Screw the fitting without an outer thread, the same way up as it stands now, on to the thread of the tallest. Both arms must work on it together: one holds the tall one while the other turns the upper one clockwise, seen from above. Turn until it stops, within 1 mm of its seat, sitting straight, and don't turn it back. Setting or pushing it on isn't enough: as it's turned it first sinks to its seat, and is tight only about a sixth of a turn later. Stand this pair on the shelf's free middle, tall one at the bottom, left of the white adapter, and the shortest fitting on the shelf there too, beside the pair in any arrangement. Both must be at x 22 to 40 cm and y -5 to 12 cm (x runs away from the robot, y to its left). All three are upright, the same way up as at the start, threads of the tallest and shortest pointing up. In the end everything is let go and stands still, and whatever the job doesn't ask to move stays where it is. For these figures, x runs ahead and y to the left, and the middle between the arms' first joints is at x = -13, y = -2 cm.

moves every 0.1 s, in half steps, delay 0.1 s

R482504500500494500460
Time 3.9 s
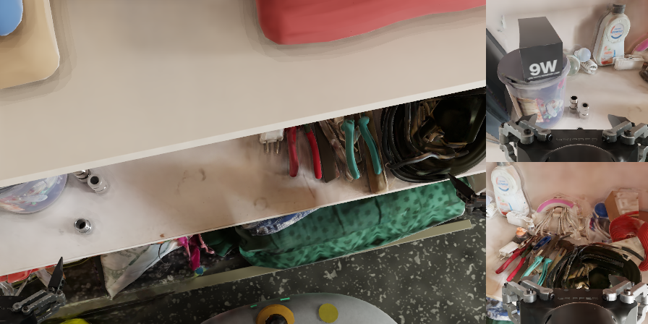C573 R588703316463558572588497547104e610664171 L424702278502557582600500498104e471667141

R461506499500490500460
R416514498501478502460e545486517
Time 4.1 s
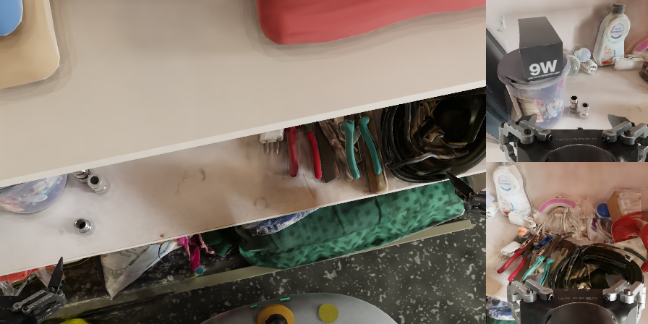C573 R586704316462558572587497549086e611663172 L424702278502557582600500498104e471667141

R381518498503470503469e560490533
R362526491501464504482
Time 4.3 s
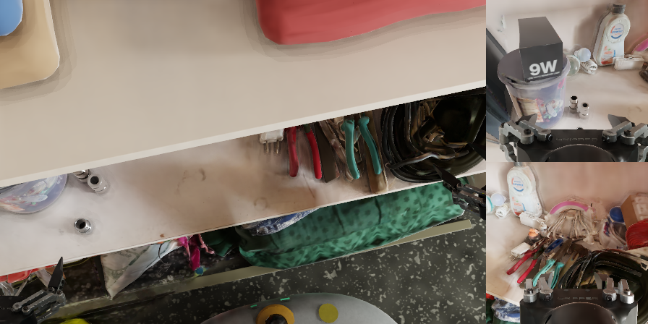C573 R580704317458557570584497554064e614663173 L424702278502557582600500498104e471667141

R358524492501462504491
R357522496501462504500
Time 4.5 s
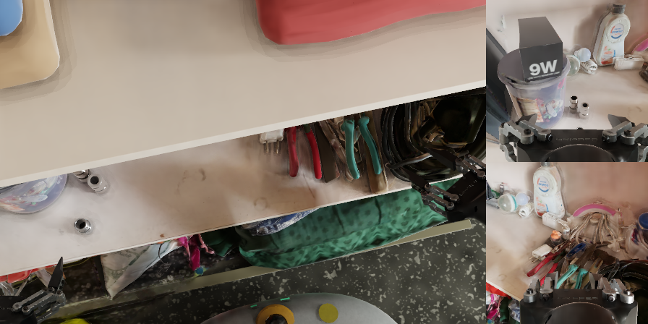C573 R563707316446556563575498566048e621664179 L424702278502557582600500498104e471667141

R357522496501462504500
R357524496501462504500
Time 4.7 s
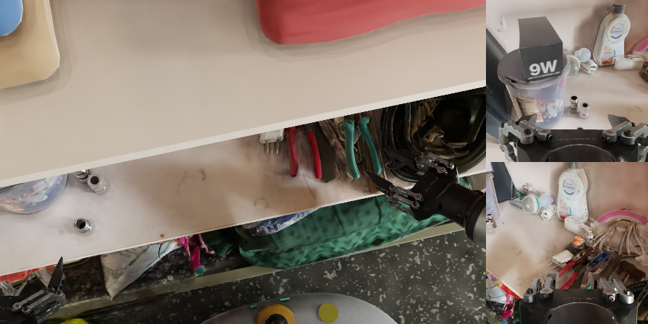C573 R548710315438555555565498576047e625668188 L424702278502557582600500498104e471667141

R357526494501462504500
R359526495501464504500
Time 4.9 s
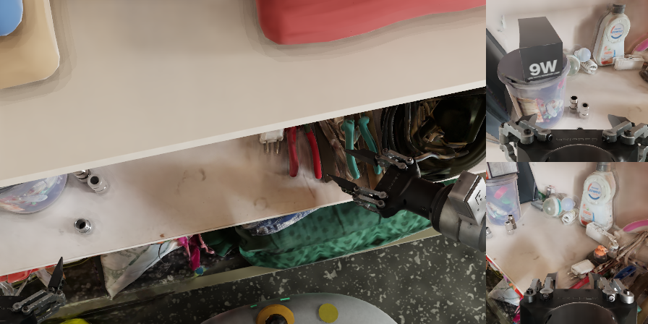C573 R534712315430554547554498584047e627674198 L424702278502557582600500498104e471667141

R359528497501466504500e487556620
R361530497501468504500e470556616
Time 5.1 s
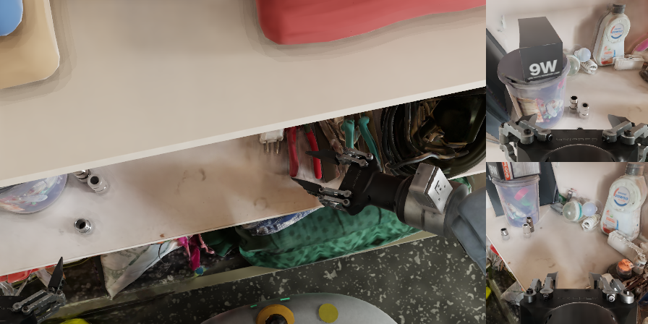C573 R523714314425553540546499589047e627678207 L424702278502557582600500498104e471667141

R363534498500472502500
R361536497500476502500
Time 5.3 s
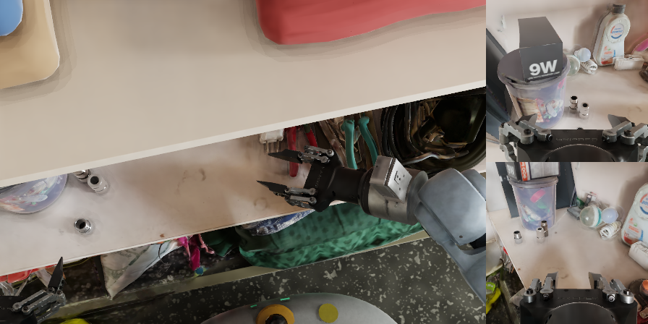C573 R509717314420552531536499593047e625684218 L424702278502557582600500498104e471667141

R361538497499478504500
R361542495498482501500
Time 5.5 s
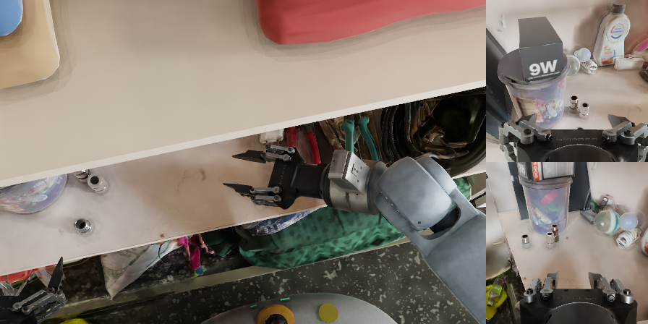C573 R491721313417551523526499597047e616691230 L424702278502557582600500498104e471667141

R365546496500484502500
R365544496500486502500
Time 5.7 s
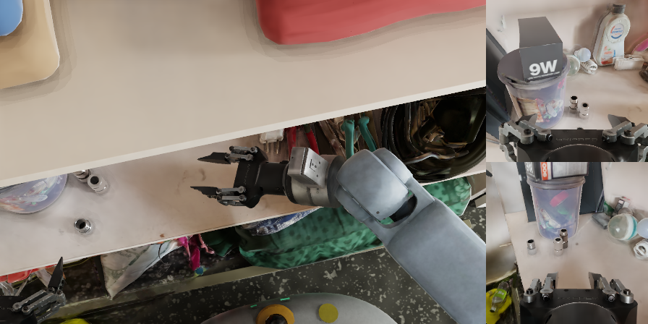C573 R477725313415550517520500598047e607695237 L424702278502557582600500498104e471667141

R373548498498488500500
R389538498500488500500
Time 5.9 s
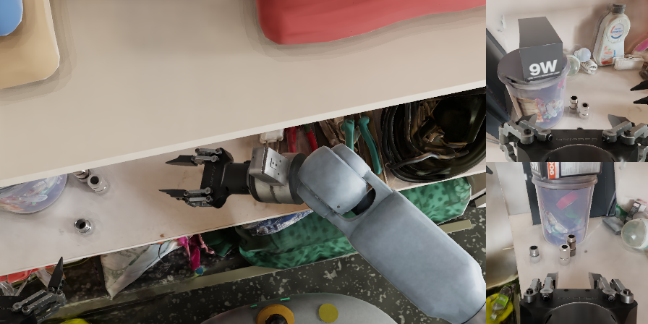C573 R468728313414550514516500599047e599697241 L424702278502557582600500498104e471667141

R412534499500490500500
R444526501
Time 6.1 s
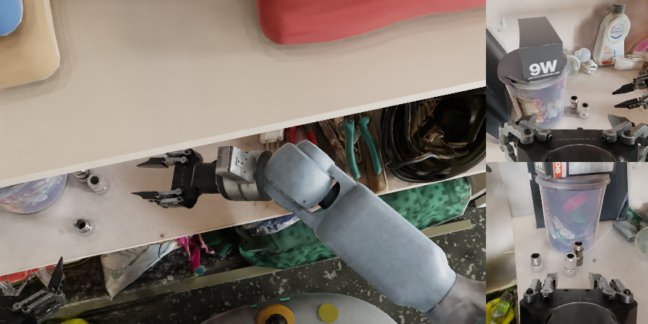C573 R453732312413549510511500599047e589699247 L424702278502557582600500498104e471667141

R463516499e487494538
R484510500e503494532
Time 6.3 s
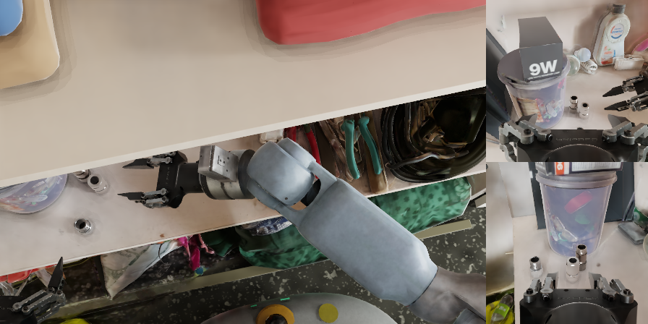C573 R448734312413549508510500600046e585699250 L424702278502557582600500498104e471667141

R496506501
hold
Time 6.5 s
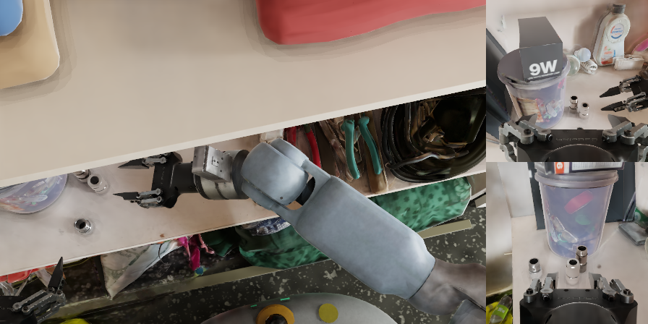C573 R447734312413549508510500600046e586699252 L424702278502557582600500498104e471667141

hold
hold
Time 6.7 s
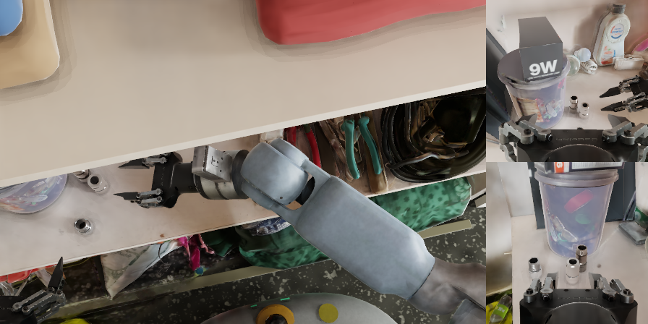C573 R447735312413549508510500600046e586699253 L424702278502557582600500498104e471667141

hold
R489510502
R481516504
R462528503e476496529
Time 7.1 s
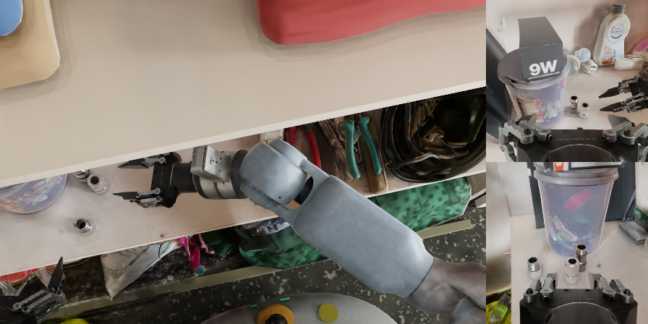C573 R446736313413549508510500600046e585698253 L424702278502557582600500498104e471667141

R453536507e468494538
R455536506
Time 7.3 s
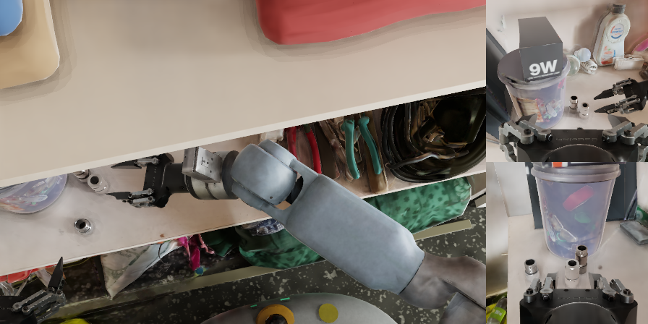C573 R442738313413549509510500600046e582698256 L424702278502557582600500498104e471667141

R460530503
R473520502
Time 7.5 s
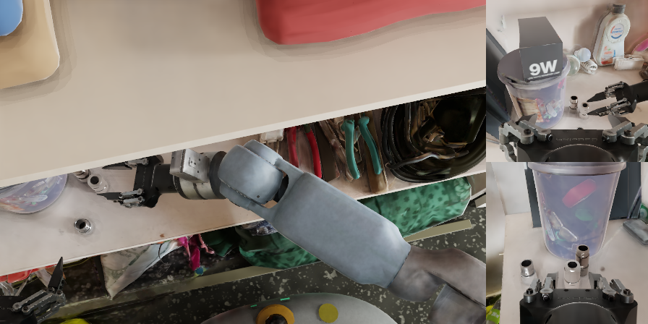C573 R438741314413549508510500600046e580698258 L424702278502557582600500498104e471667141

R484512500e495490530
R493506502500498500460e506490528
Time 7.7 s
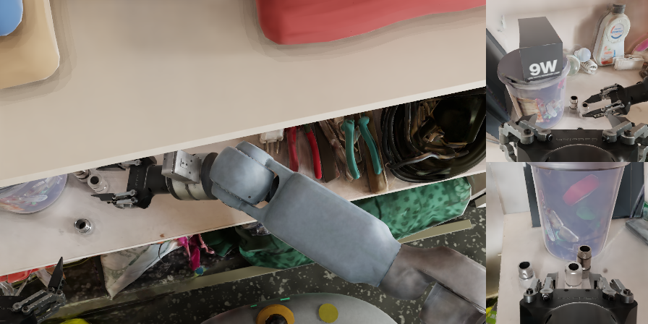C573 R435743314413549508510501600046e577698259 L424702278502557582600500498104e471667141

R498502501502496499460
R500502500500500498464
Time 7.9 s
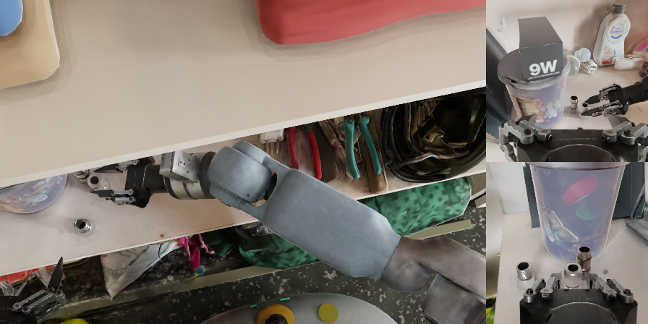C573 R434743314413549508509500600036e577697262 L424702278502557582600500498104e471667141

R500500500500500500475
R500500500500500500475
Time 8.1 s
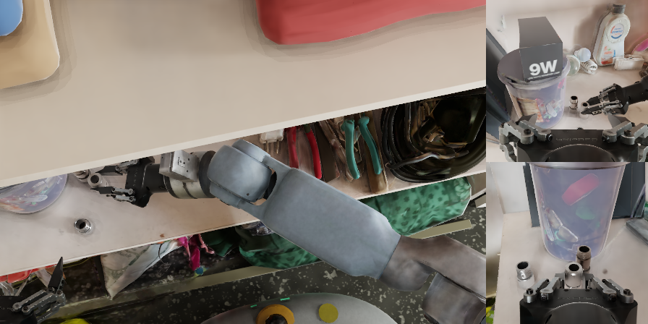C573 R434743314413549508509500600026e577697262 L424702278502557582600500498104e471667141

R499500498500500500475
R500500498
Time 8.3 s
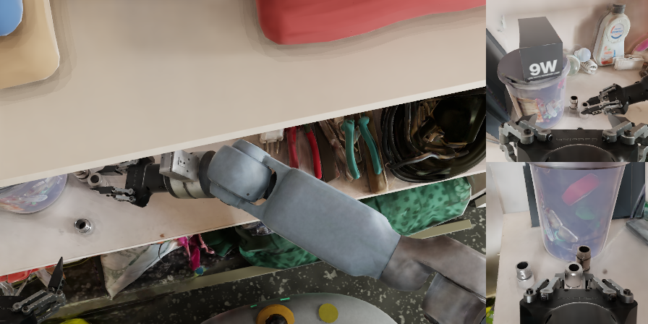C573 R434743314413549508509500600026e577697262 L424702278502557582600500498104e471667141

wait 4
R513490499
R525478500
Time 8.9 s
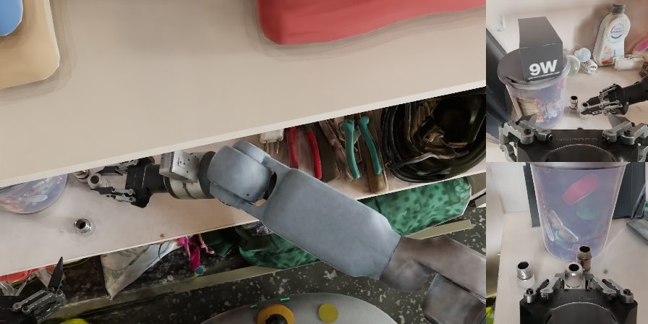C573 R434743314414550508509500600026e578697262 L424702278502557582600500498104e471667141

R561468502500488500490 L503516503500496500460e486474482
R587462505500478502490e587470548 L509534506500492500460e489470479
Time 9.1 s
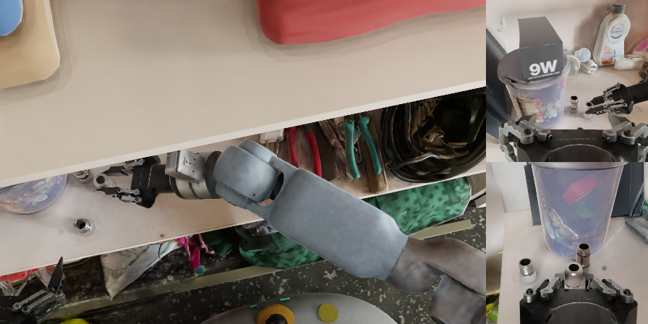C573 R438742313414550506507501600026e582696262 L424702279501557582600501499099e471667140

R612474523504472501490e595458560 L525578508498484500460
R615482518504464501490 L532604514499476498467
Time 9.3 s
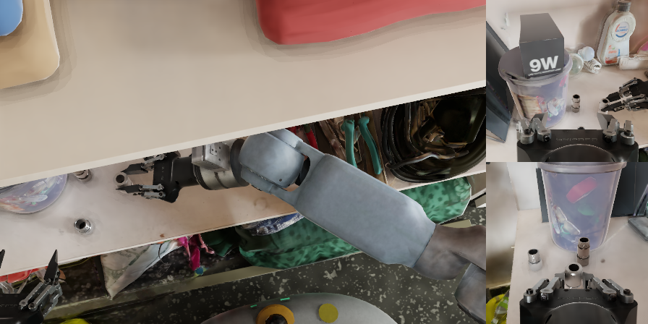C573 R449739314413550498498501600026e591693267 L424707279496557582600502503069e472665139

R619492517502464500490 L542618521499472494479e544514513
R622496523502466500490 L539618524501472496489e529516515
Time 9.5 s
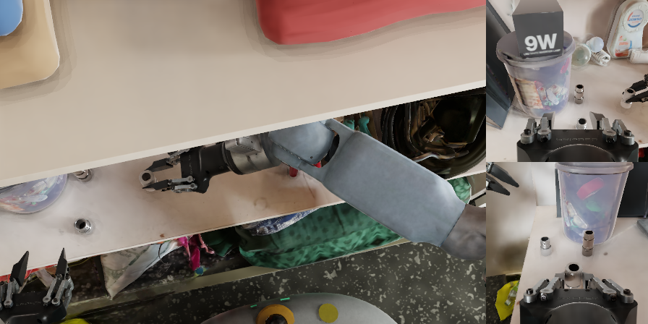C573 R457738313414549489487501599026e597690271 L426715280491557581599502510053e477666140

R622496521500466500490 L541608516499478496500
R621496525500466498490 L536590513499482496500
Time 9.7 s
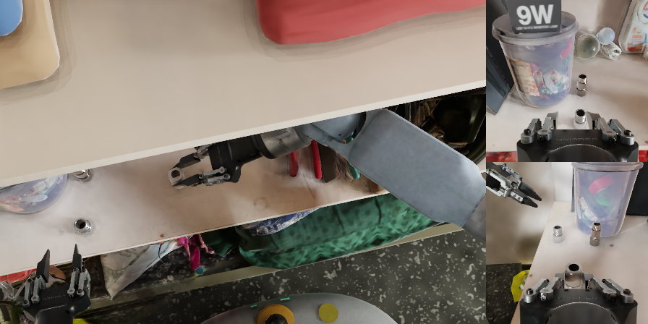C573 R473737314417549474471501596026e604684276 L430729283481557580597502523043e481668141

R620498525502466499490e518466535 L520558511499488498500e491514510
R616498522502468500490e512468534 L515538508499492498500e464504497
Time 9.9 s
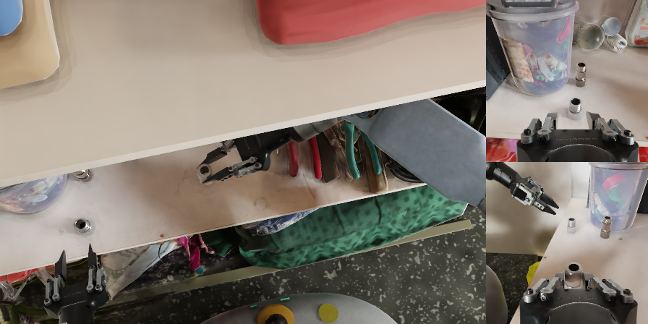C573 R486737316421549464458500591026e607680280 L433736284476557578596501529043e483670144

R598498522500474500490 L507516504
R583498522500478498490 L508506502
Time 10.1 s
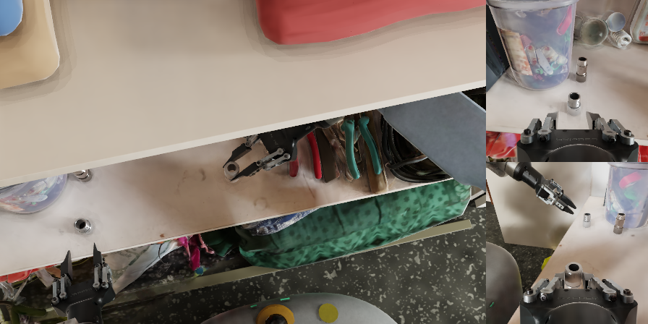C573 R497737317426549455448500585026e608677283 L433739284475558577595501531043e480670143

R552498513500486500490 Le453492489
R533500510500492500490e512468528 Le439488487
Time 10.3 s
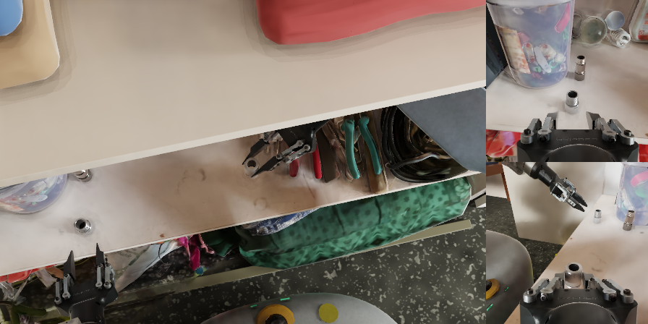C573 R504737318429549449442500581026e609675286 L434740285474558577595500531043e478670143

R516500504e513472522
R506500508 L504502501
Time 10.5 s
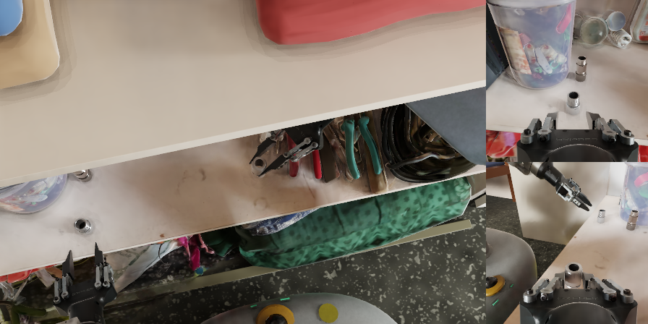C573 R507737318430549447440500580026e610672288 L434740285475558578595500531043e473669142

R499498504
R499496504
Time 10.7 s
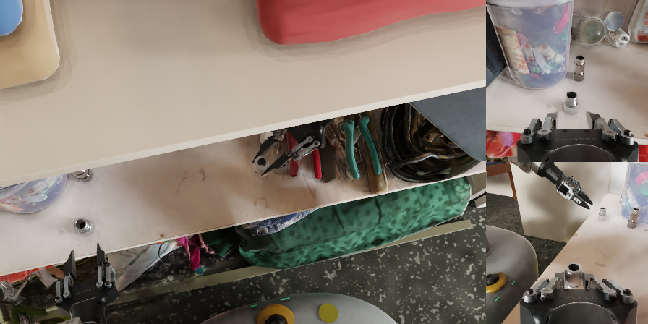C573 R507737319431550447440501580026e610671289 L434740285475558578595500530043e474669142

R497496503
R497496503
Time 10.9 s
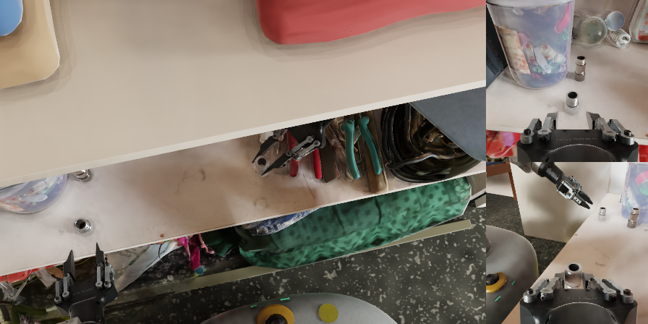C573 R507737319431550447440501580026e610671289 L434740285475558578595500531043e473669142

hold
hold
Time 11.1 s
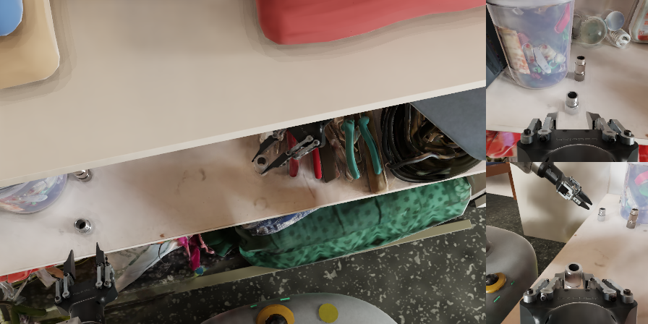C573 R507737319431550447440500580026e610671289 L434740285475558578595500531043e473669142

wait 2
L498506510
L493512519
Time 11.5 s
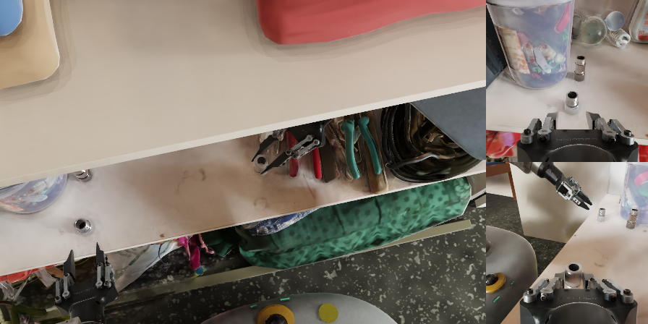C573 R507736319431549447440500580026e610671289 L434740285475558578595500531043e472670142

L490524535e451526525
L487532544e441534533
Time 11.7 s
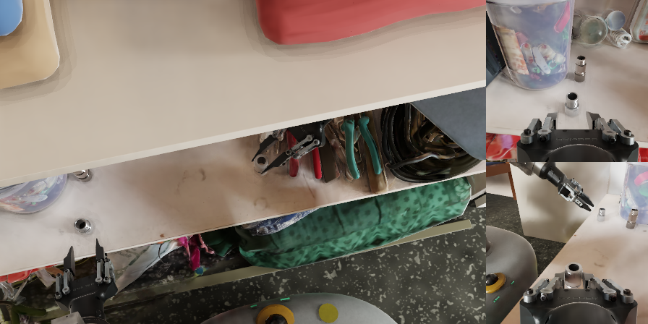C573 R507736319431549447440500580026e610671289 L433742287475558578595500531043e470672144

L490530543
L491526537
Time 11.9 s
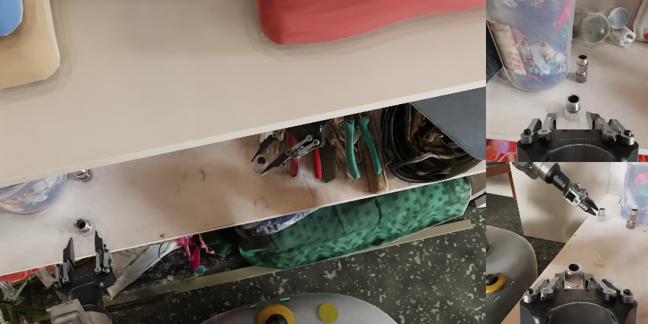C573 R507736319431549447440500580026e610671289 L432745292475558578595500531043e465675147

L492518523
L496512516e468506513
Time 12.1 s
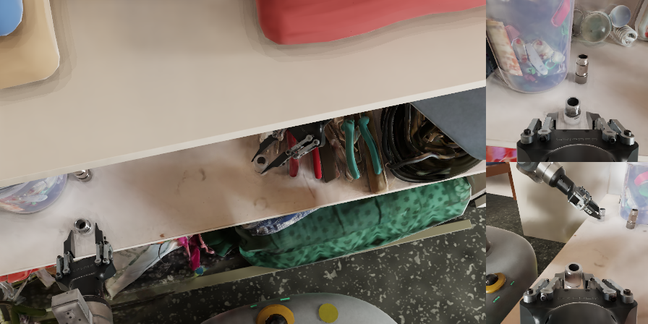C573 R507736319431549447440500580026e610671289 L431747295475558578595500531043e463677150

L499506506500500500460e470500505
L501502504500502500460
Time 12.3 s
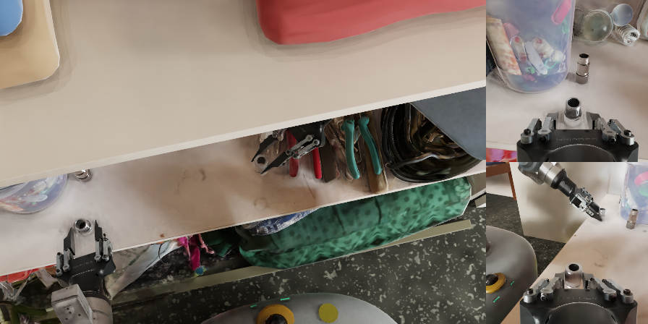C573 R507736319431549447440500580026e610671289 L430748296475558577595500531043e461678151

L502500500500500500468
L500500500500500500474
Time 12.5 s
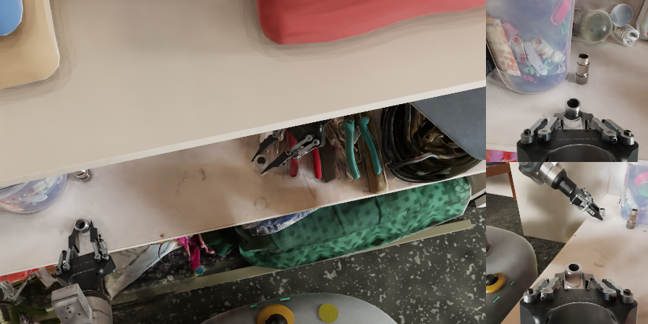C573 R507736319431549447440500580026e610671289 L430748296475558578595500531026e460678151

L500500500500500500474
L500500500500500500474
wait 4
L507482506
L512466511500502500490
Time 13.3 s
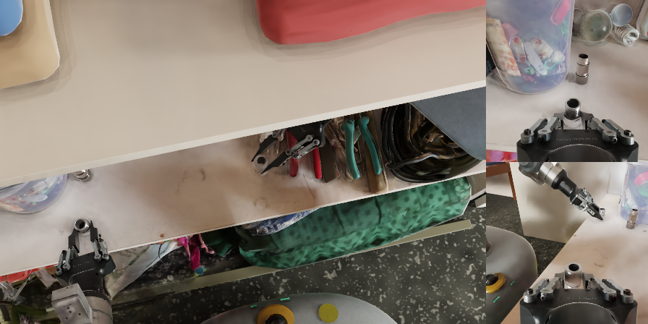C573 R507736319431549447440500580026e610671289 L431748296475558577595500531027e460678151

L548464549502510500490
L582476579502516500490
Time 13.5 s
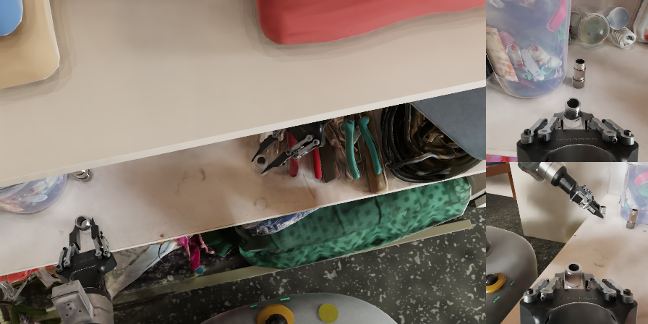C573 R507736319431549447440500580026e610671289 L433745298476558578596501529027e460679152

L603484601502520499490e474552574
L607492604502520499490e473554584
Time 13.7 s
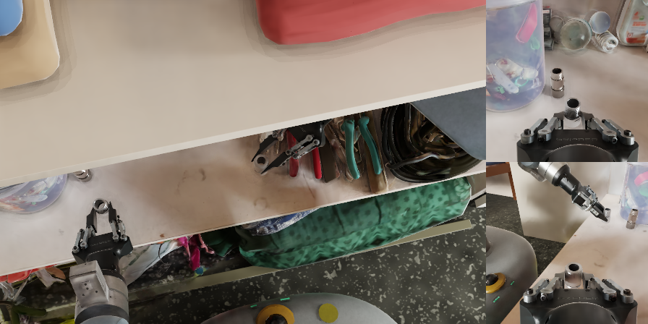C573 R507736319431549447440500580026e610671289 L442743307481558579597500523027e458683158

L607496604502520500490
L605498602500520500490
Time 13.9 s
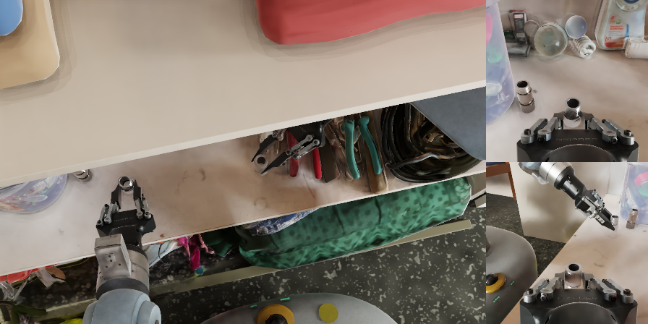C573 R507736319431549447440500580026e610671289 L452743317486558580599500516027e456688166

L593498590500518500490
L581496581502516500490e481530586
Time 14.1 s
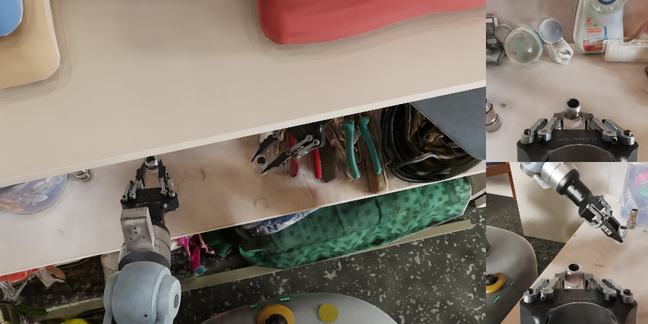C573 R507736319431549447440500580026e610671289 L463743326492558581600500510027e457693175

L562514558502512500490e473518570
L543526543500508502490
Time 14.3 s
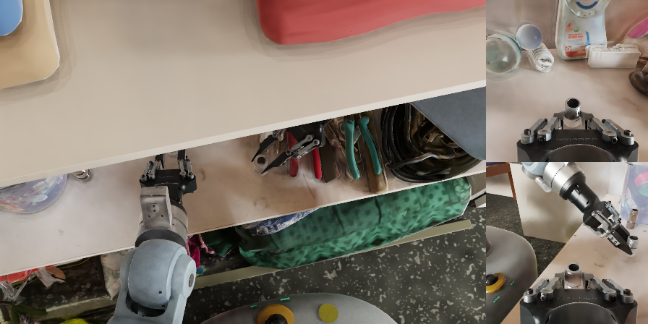C573 R507736319431549447440500580026e610671289 L470743334496557582600499505027e456696183

L522532520
L508522510e477500517
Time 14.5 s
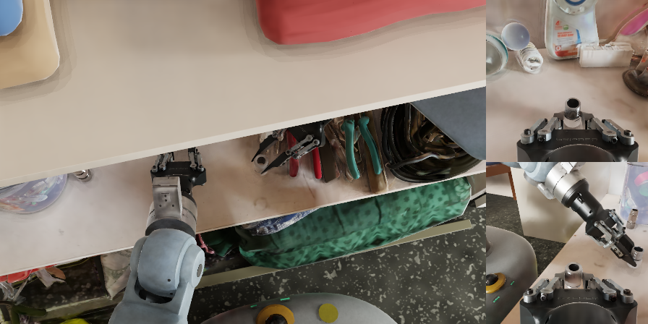C573 R507736319431549447440500580026e610671289 L474745336498558582600500503027e454697187

L500514502e473496508
L498504501
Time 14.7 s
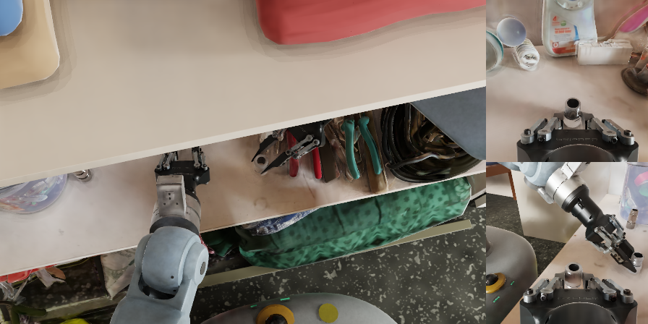C573 R507736319431549447440500580026e610671289 L475748338498558581600500503027e453697189

hold
hold
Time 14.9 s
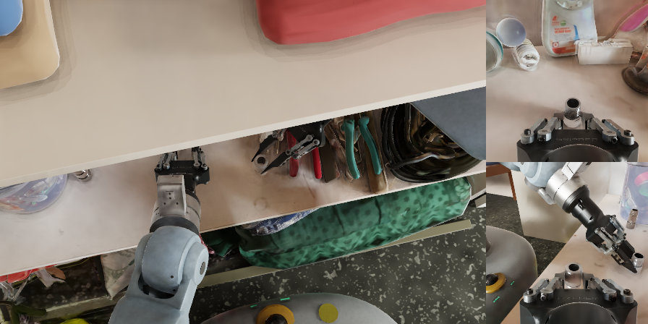C573 R507736319431549447440500580026e610671289 L475748338498558582600500502027e452697189

hold
L498500500500500500516
L498500500500500500516
L498500500500500500514
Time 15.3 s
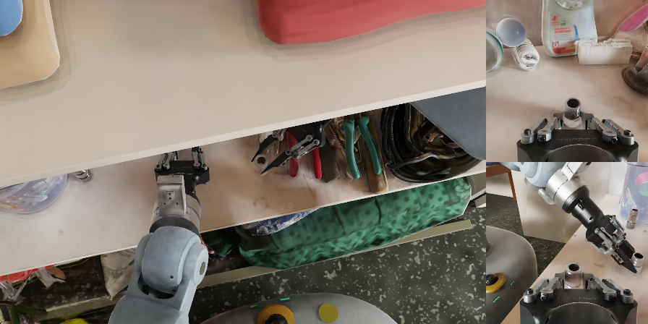C573 R507736319431549447440500580026e610671289 L475748338498558582600500502027e452697189

L500500500500500500505
hold
